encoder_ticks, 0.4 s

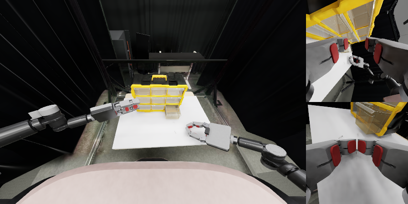R joints -129 51 -86 104 -72 43 -107, 375 -269 30, 50 71 -49, 85 -50 15, 5. L joints -106 -36 139 -107 -157 22 39, 459 99 223, 44 -90 -9, -24 -21 95, 61. Torso joints 21. Base. Camera 78 -1 675, 66 -1 -75, -1 -100 0
586,2632,1075,3237,1232,2541,831,5,845,1635,3633,829,264,2302,2491,61,21,0,0,2048

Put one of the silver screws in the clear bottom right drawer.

580,2603,1070,3258,1220,2521,862,4,845,1635,3633,829,264,2302,2491,60,21,0,0,2048
